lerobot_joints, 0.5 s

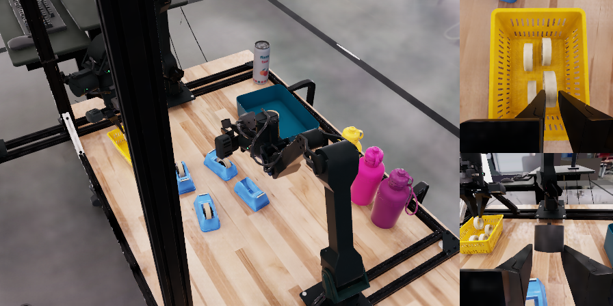R joints -4 112 52 47 -13 1, 9 66 151, -14 96 -22, 99 13 -7, 25. L joints -67 89 53 -46 -25 -74, -229 289 84, 5 -42 -91, -99 -14 1, 13. Camera -449 -754 981, 35 62 -70, 87 -49 0
{"right_j1.pos": -4.4, "right_j2.pos": 111.8, "right_j3.pos": 52.1, "right_j4.pos": 46.7, "right_j5.pos": -13.3, "right_j6.pos": 1.4, "right_grip.pos": 31, "left_j1.pos": -67.3, "left_j2.pos": 88.9, "left_j3.pos": 52.6, "left_j4.pos": -46.0, "left_j5.pos": -24.9, "left_j6.pos": -73.6, "left_grip.pos": 16}

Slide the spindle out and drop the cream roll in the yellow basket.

{"right_j1.pos": -4.4, "right_j2.pos": 111.0, "right_j3.pos": 53.0, "right_j4.pos": 43.9, "right_j5.pos": -13.8, "right_j6.pos": -3.5, "right_grip.pos": 17, "left_j1.pos": -67.3, "left_j2.pos": 88.9, "left_j3.pos": 52.6, "left_j4.pos": -46.0, "left_j5.pos": -25.0, "left_j6.pos": -73.7, "left_grip.pos": 37}
